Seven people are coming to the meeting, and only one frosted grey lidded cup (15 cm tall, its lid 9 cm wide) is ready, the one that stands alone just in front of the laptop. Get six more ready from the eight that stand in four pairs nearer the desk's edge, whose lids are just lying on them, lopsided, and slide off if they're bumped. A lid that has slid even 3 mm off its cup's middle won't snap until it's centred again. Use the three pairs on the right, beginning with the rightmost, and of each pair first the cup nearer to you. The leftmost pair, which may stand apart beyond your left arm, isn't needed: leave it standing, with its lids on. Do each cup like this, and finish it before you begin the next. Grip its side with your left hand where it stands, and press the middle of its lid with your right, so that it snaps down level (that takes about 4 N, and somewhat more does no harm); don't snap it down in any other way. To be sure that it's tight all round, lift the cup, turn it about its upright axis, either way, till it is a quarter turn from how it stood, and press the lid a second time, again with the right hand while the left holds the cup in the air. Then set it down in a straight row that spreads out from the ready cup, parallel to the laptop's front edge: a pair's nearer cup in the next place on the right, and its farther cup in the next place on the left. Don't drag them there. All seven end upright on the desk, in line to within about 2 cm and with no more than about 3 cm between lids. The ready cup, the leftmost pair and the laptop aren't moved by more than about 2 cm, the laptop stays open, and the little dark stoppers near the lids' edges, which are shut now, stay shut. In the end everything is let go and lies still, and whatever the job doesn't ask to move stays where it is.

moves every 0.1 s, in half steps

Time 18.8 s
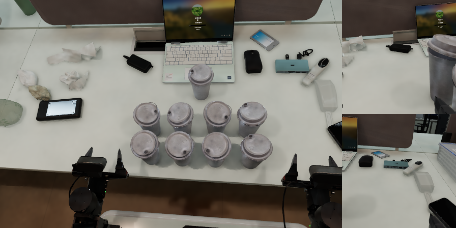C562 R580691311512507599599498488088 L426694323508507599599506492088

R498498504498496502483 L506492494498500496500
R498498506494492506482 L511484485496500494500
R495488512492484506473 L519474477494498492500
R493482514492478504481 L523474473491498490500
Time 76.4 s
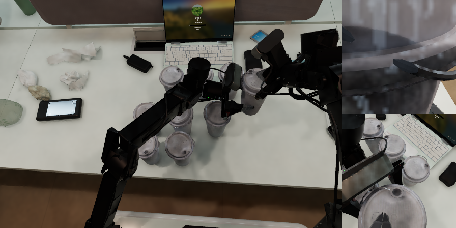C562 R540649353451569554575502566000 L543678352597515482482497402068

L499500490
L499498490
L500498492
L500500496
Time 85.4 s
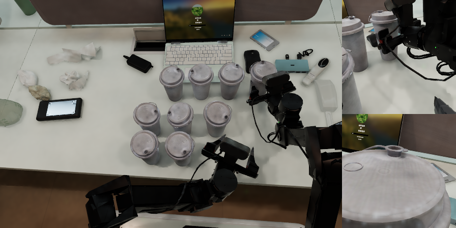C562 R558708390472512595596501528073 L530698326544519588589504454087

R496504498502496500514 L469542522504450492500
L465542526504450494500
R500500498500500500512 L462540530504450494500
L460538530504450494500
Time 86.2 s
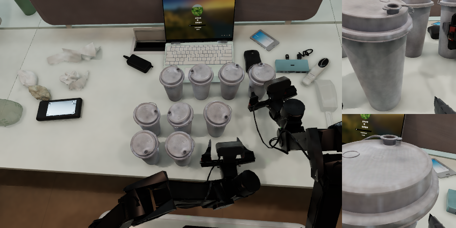C562 R559709385471513595596502529087 L520712335494515599600503506087

R512484467 L479510511502480500500
R509486478 L484506507502484500500
R505488482 L486504503502490500500
R505490482 L490502503502494500500
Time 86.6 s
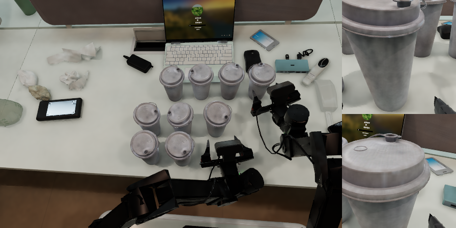C562 R561708380471513595596502529087 L519714336488515598599502512087

R507488484 L492500502504494500500
R507488486 L492500502504494500500
R505490486 L492498502
R505490486 L496496502
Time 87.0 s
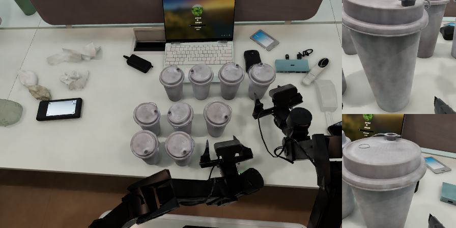C562 R562708377471513595596502529087 L518714336486514598599502514087

R503490490
R504490494
R502492498
R502494500
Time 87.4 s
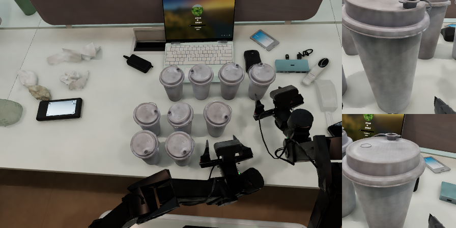C562 R562707376471512595596502529087 L518714336485514598599502514087

R502492500
R502492500
R500494500
hold
hold
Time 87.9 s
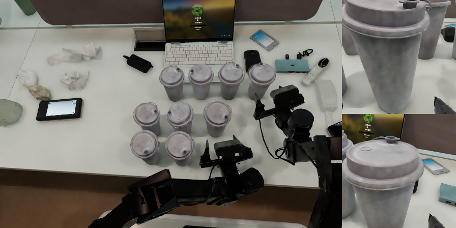C562 R562707376471511595596502529087 L518714336485514598599502515087

hold
R489494485492492496482 L499502514
R480490469482484493481 L497506528500498500500
R466486458471476489470 L494508546498496500500
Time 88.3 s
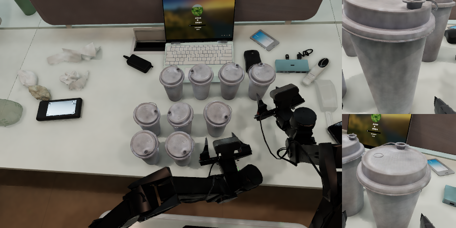C562 R560703373466517593594501534066 L517714339483513598599501517087

R457490452463472486479 L495510556498496500500
R450486455461470484470 L497510556498496500500
R444480457463470482479 L497510552498496500500
R442478461463468482469 L500508536
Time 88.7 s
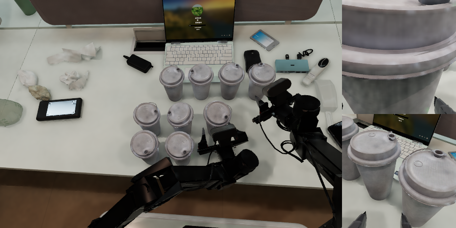C562 R551696366453537580586500550028 L515716350478513597597502522087

R442478463463468480479 L501506524
R440478463463468478477 L507502510498504500494
R440478463465470478487 L508500504498504500494
R436478463467470476500 L506500502498502500489
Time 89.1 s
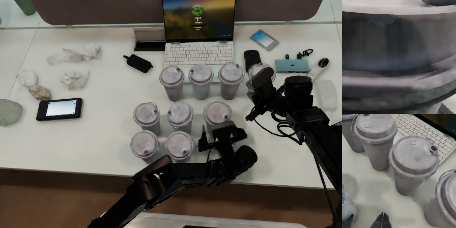C562 R539688362445557562575500566000 L515716352478513597597501522081

R436484465469470476500 L504504502498502502493
R436496463468470472500 L504504502498502502490
R436500463468470472500 L504504500498504500493
R434510463470470470500 L504502500500504500491
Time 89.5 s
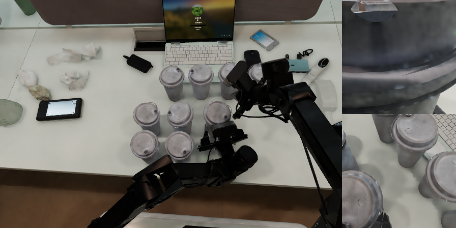C562 R526683357446573541561500580000 L515717352478514597598502522070

R434516463472470467500 L502500502500502500494
R442528465476472469500 L500498502500500500482
R452534468478476471500 L500500502500500500483
R477542477485486481500 L500500500500500500484
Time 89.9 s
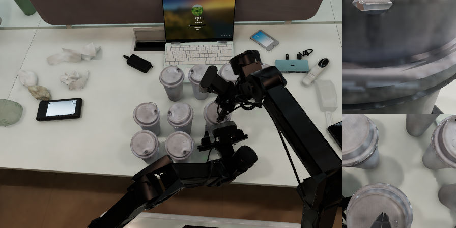C562 R514686353453585524546500589000 L515717352479514597598503521068

R497546484489494489500 L502500500500500498484
R506544492494498496500 L500500500500500498484
R504540498
R502536500
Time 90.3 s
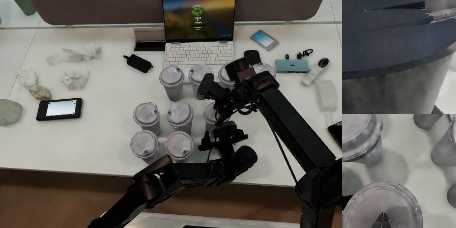C562 R514693352454586522544501590000 L516717352479514597598502521067

R504536496
R506534494494502494500
R510528491494502492500
R509508489492502492500
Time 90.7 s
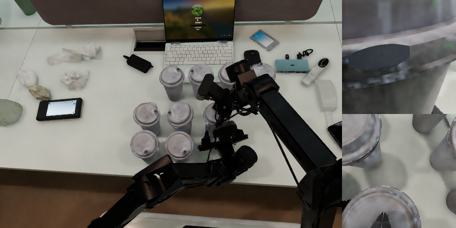C562 R513694353452585523544500590000 L516717352479514597598502521067

R511490489492502492500
R509482487492502492500
R505488490494500496500
R509494489494500496500
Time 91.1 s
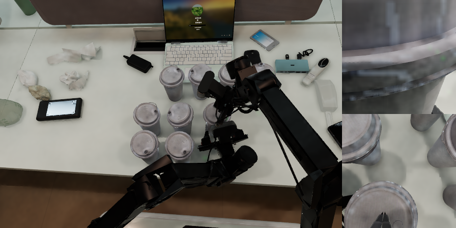C562 R514690353455586523545500589000 L516717352479514597598502521067

R511494487494500498500
R513492487494500498500
R513490487
R511486487
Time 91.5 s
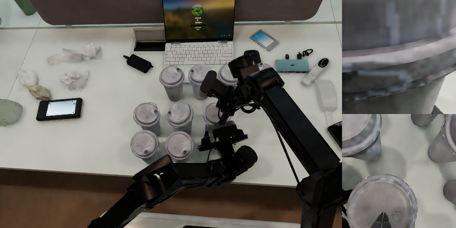C562 R516689352456587522545501589000 L515717352479514597598502521067

R511486487
R509486487
R507488488
R503492488
